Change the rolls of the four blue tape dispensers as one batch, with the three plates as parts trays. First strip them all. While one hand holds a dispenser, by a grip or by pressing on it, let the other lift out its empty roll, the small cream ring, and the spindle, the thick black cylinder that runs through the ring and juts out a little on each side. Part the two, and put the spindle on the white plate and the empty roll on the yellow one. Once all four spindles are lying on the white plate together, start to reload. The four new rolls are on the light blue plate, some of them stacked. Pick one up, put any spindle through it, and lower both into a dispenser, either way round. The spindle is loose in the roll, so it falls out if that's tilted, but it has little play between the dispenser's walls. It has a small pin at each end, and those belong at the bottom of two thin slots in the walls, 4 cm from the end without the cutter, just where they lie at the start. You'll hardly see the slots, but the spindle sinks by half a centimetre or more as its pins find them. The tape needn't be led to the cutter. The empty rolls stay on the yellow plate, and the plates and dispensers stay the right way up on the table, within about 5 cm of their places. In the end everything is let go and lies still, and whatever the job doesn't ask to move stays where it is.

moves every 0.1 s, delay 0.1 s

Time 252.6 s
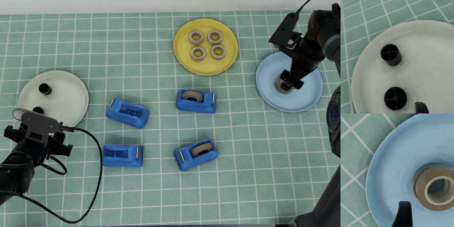C569 R580698352499600504559498581072 L427698321500563578595525480045

L477503499504489496500
L479504499503490496500
L482504499503491497500
L485503500502493498500
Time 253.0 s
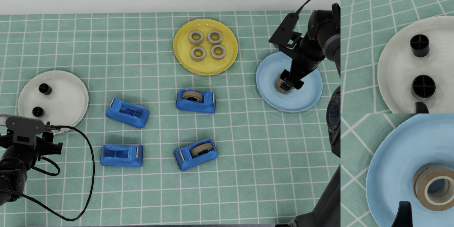C569 R580698352499600504559498581072 L421699321493560579597522492045

L490502500502495499500
L495502502
L497502505
L497503507501500500500
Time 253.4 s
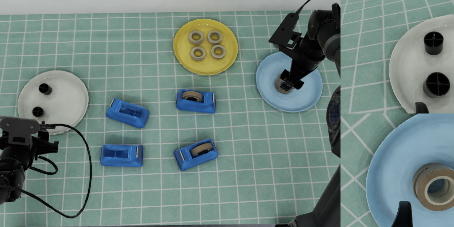C569 R580698352499600504559498581072 L418700321490560579598521496045

L498502509
L499499511
L499497510
L498497507
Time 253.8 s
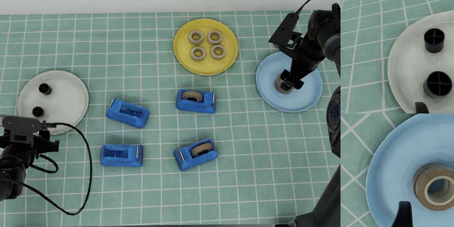C569 R580698352499600504559498581072 L418702323490561579598521496045

L498497505
L499497504
L499496504
L499497504
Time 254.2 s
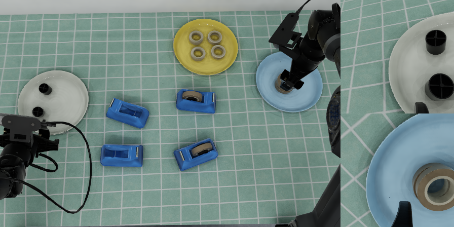C569 R580698352499600504559498581072 L418702323490560579598521496045

L499497504
L500498503
hold
hold
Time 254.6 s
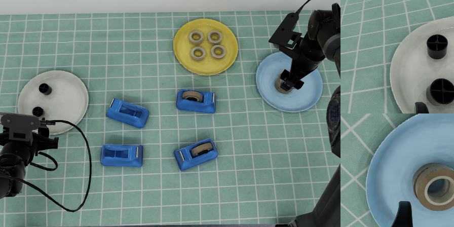C569 R580698352499600504559498581072 L418701324490559580598521496045

hold
R499508502 L500504507500503501500
R497516505498500500500 L501508514500506501500
R497522506 L502510519500507501500
R497524506498500500500 L502511520501507500500
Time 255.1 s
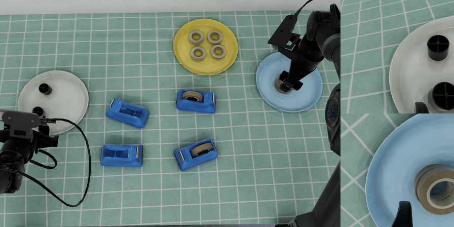C569 R581702352499600501559500581072 L418703328494559580597522491045

R498521505 L501510517501505500500
R498517504 L501508513501503500500
R498510504 L501505508
R498506502 L500502503
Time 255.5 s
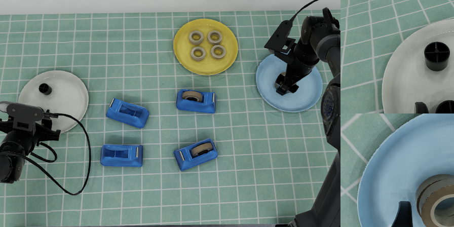C569 R581707353499600500559501581072 L418707333497559581597522487045

R497504500500499500485 L500500501500501500487
R497503500500499500485 L500500500500501500487
R497503499500500500493 L500500500500500500494
R497502500
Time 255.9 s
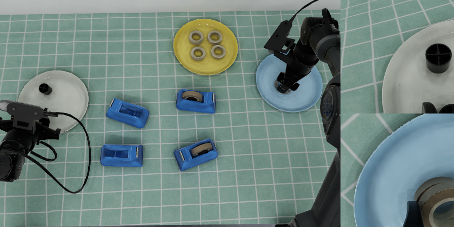C569 R581708354499600500559501581058 L418707333498559581597522487033

R498502500
R498501499
R499501499500500500487 L499500499500500500488
R500501499500500500487 L499500499500500500488
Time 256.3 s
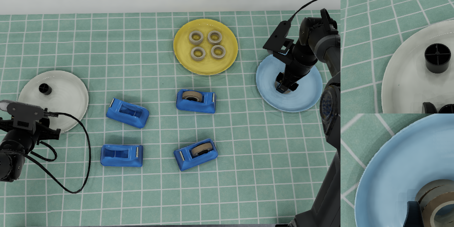C569 R580708353499600500558501581051 L418707333498559581597522487027

R500500500500500500493 L500500499500500500494
R500500500500500500494
R500500500500500500494
R500500500500500500504
R500493499 L500494499499500500506
R501486498 L500488499
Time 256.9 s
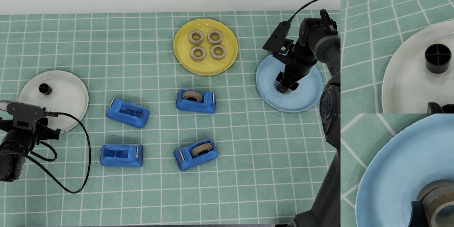C569 R580708353499600500558501581051 L418706333498558581597522487025

R501481498 L500483499
R500477499 L500482500
R501481500 L500488501
R501486501 L499494500
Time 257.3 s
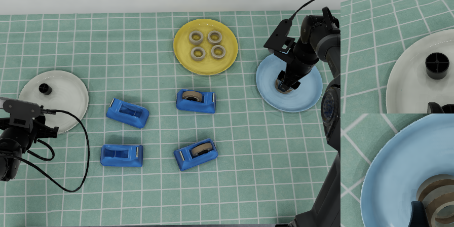C569 R580704353499600500559501581051 L418701333498559581597521487025

R501490501 L499497501
R501492501 L499497501
R501492502 L500497501
R501492502 L500497501
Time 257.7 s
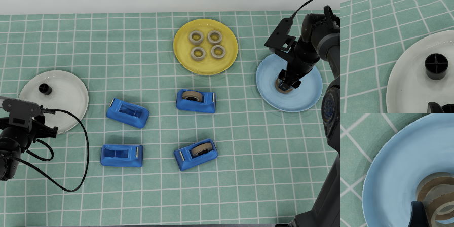C569 R580704353499600500559501581051 L418701332498559580597521487025

R501493501 L500498501
R501496501
R501498501
hold
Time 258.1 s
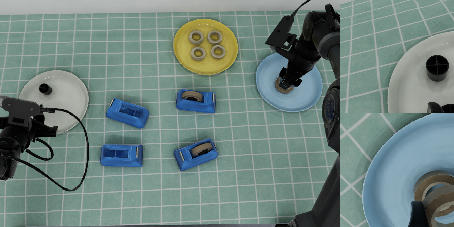C569 R580702353499600501559500581051 L418701333498559580597521487025

hold
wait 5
R497495498503500499500 L506492498501497496500
R495490497506501497500 L512485496502495492500
R488483491512500495500 L522478492502492486500
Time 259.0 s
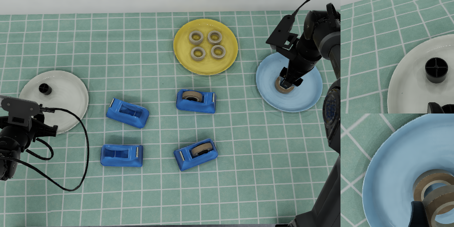C569 R580700352499600502559499581051 L420698333498558582598519489025

R481479487516499493500 L529476489501490481500
R476478485519498494500 L532479486498490477500
R474479484520497495500 L531481486497491476500
R474480484520496498500 L530482487496492476500
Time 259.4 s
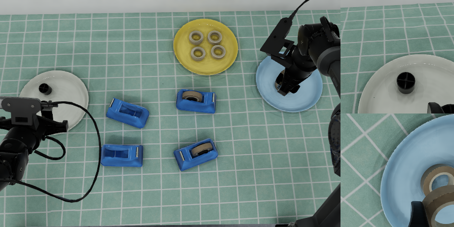C569 R573691346507597523556477580051 L431688329504557582600494500025

R475481483520496499500 L530482489496493476500
R475482484521496501500 L529483490494493476500
R475482484521495502500 L529484490494494476500
R474483485520494504500 L528485490493495476500
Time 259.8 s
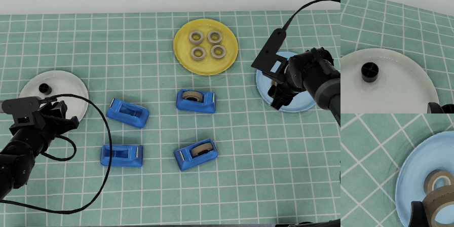C569 R567686340506591542553462576051 L440682326512558580596471507025

R474483485520494505500 L528485490492495477500
R474483485519494507500 L527485490491495477500
R474483485519493508500 L527485490490495477500
R474483485518492509500 L527486490489496478500
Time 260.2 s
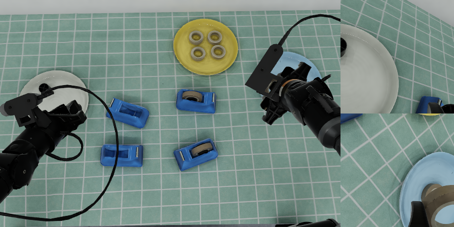C569 R560680335498580560551450570051 L449677323523560577585449515025

R474483485518492510500 L527486490488496478500
R474484485517492511500 L527486490488497478500
R473484484516492512500 L527486490487497478500
R473483484516491513500 L527486490487498479500
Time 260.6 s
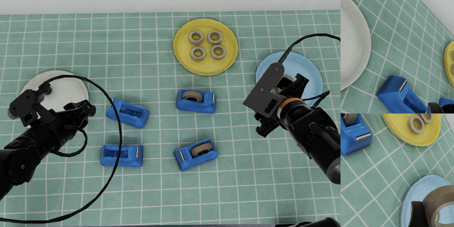C569 R553674330485567573552443563051 L457672321534563570568432527025

R473483484515490513500 L527486490487499480500
R472483483514490514500 L527486489486499481500
R472483483513490515500 L527485489485499481500
R472482482512489516500 L527486489484499481500
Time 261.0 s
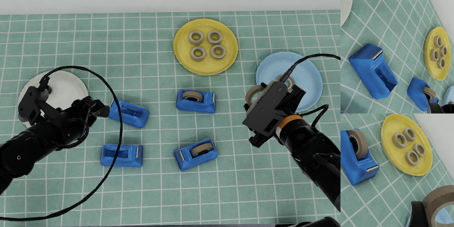C569 R546669324470552580553439559051 L466666318546563562551424539025

R472482482512489516500 L527487490484499481500
R472482481510488517500 L527488490483500481500
R471482480510487516500 L527489489482500482500
R470482479508486516500 L527489489482501482500
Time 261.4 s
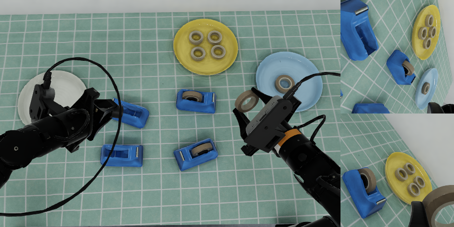C569 R538663319454535581557441558051 L474661315559561553534422552025

R470482479507485516500 L527489489481501483500
R470481478505485517500 L527489489481502483500
R470482477504484517500 L527488489481502483500
R470482477503484517500 L527488489481502483500
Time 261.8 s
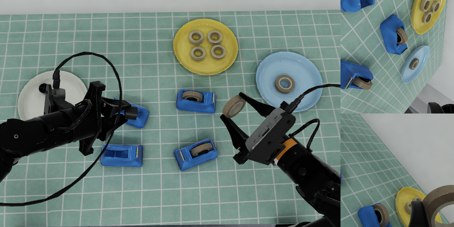C569 R530657314438521576558446562051 L481656312571558541519428567025

R470482477502483516500 L527488490481503484500
R470482477500482515500 L527487489480503484500
R471483478499482515500 L526487489480504484500
R478489483499486510500 L519492491486503489500
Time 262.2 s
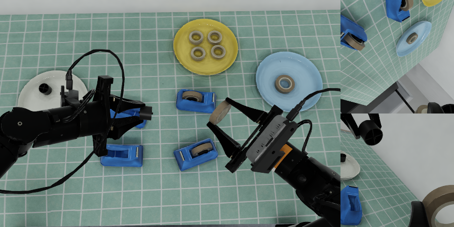C569 R522650307424508565555454570051 L489652310581551530508441580025

R480488486498488510500 L517492492487503490500
R481489488497488509500 L516492493487503491500
R480489488497488509500 L516492493487504490500
R485491490498490507500 L513495494490503493500
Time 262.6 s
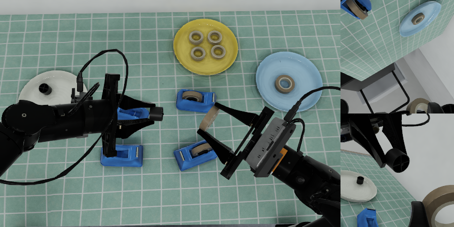C569 R517647304417502556551460576051 L494649309586546522504451587025

R481489491497488508500 L515492493488504491500
R476486490496485509500 L519488491485504488500
R481488492496488508500 L516491492488504490500
R488493493498492505500 L510495494492503494500
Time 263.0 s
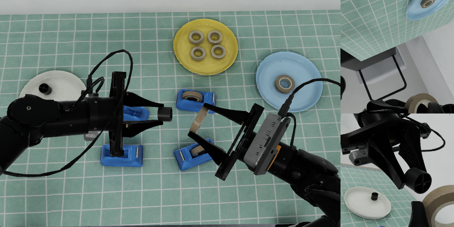C569 R511644303412497547545465582051 L498646307591539515502461592025

R493498495498495503500 L505498497496502497500
R495499496499496502500 L504500498498502499500
R496499496499497502500 L504500498
R496499496499497502500 L503501498
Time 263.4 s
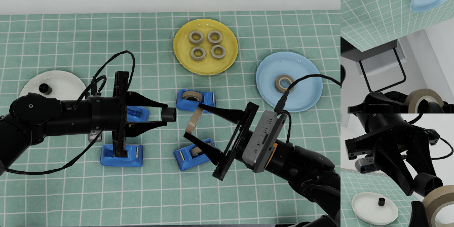C569 R510644302411497545543466584051 L499645307591538513502463593025

R497499497 L502501498
R498499499 L502500499
hold
hold
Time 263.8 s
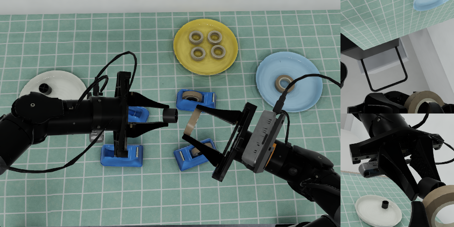C569 R510643301410496543542468585051 L499646306592538512503464593025

hold
hold
R494501501
R488501501
R488501503
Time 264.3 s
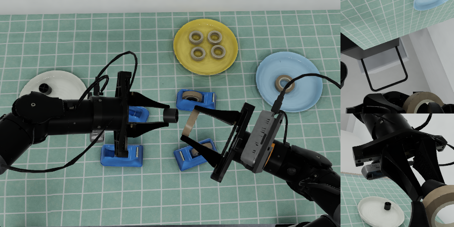C569 R507643300409496541540469586051 L499645306592538512503464593025

R492501506
R494501507500503499500
R496502506
R498500507
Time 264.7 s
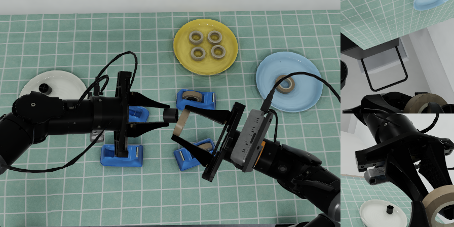C569 R504643302409495542541469586051 L499645306592538512503464593025

R500499509
R500499508
R500498507
R500496507
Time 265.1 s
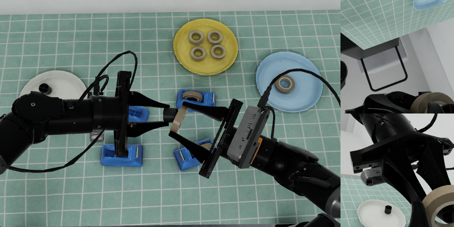C569 R504643303409496542541469585051 L499645306592538512503464593025

R500497506
R500498504
R501499503
R502499503
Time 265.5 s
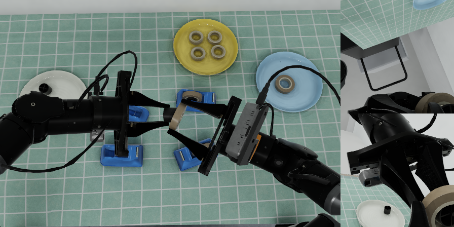C569 R503643304409496542541468586051 L499645306592538512503464593025

R502499503
R502499503
R502499503
R502499502
R501499502
R501499502
R501499502
hold
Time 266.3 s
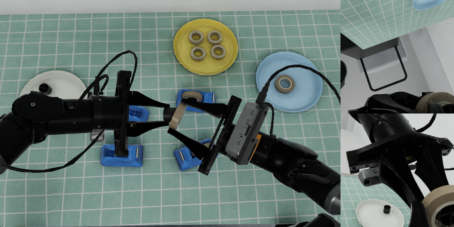C569 R503643304409497542541468585051 L499645307592538512503464593025

R499501500 L500501499505502501500
R497502498 L500501499511504501500
R496502498 L500501498514505502500
R495503497 L500502498514505502500
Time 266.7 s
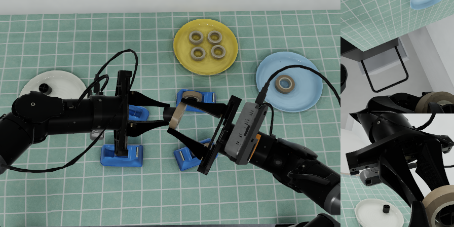C569 R503643304410497543542468585051 L499645307592537513505456590025

R495504497 L499502498513505503500
R495504496 L499503497513505503500
R495504496 L500503496515507503500
R494505496 L500503496517508503500
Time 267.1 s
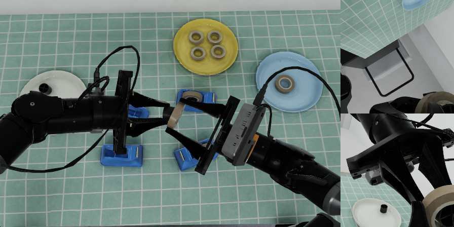C569 R502643304410497544543466584051 L499645307591538515510444582025

R494505495 L500503495518508503500
R493506495 L501502494518508503500
R494506495 L501503494517508503500
R494505494 L501503494516508503500
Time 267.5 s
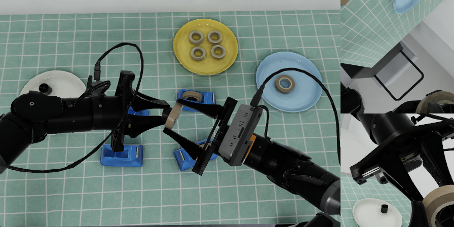C569 R501644304411497545543468584051 L499645307591538516518429568025

R495505494 L501502494516508503500
R495505495 L500502495516507503500
R496505495 L500502496511505502500
R497504495 L500502497506503502500
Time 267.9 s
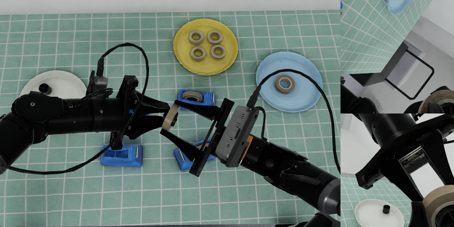C569 R500644304410497544543468584051 L499645307591539516525419554025

R498504495 L500502497
R498504495 L499502497
R498504495 L499502498
R498503496 L499502498
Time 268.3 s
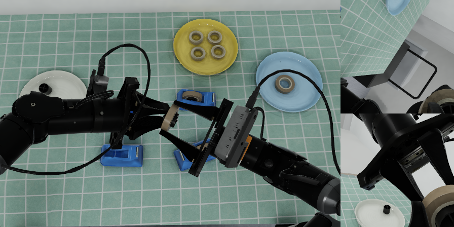C569 R500645304410496544543468585051 L499646306591539515526419552025

R499503497 L499501498
R499502497
R499501498
hold
